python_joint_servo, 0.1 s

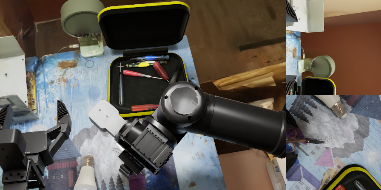R joints -46 -12 66 -85 -125 64 -84, 336 44 60, 10 7 -99, 57 -82 0, 48. L joints 19 9 3 -136 8 38 -5, 477 222 216, 95 -15 -27, -15 -99 0, 94. Camera 161 74 863, 39 -10 -92, -25 -97 0
right.servo_j([-0.798, -0.209, 1.152, -1.490, -2.176, 1.115, -1.466])
right.gripper.move(0.048)
left.servo_j([0.333, 0.160, 0.053, -2.377, 0.139, 0.666, -0.080])
left.gripper.move(0.094)

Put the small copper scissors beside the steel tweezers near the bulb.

right.servo_j([-0.752, -0.212, 1.225, -1.575, -2.161, 0.955, -1.491])
right.gripper.move(0.034)
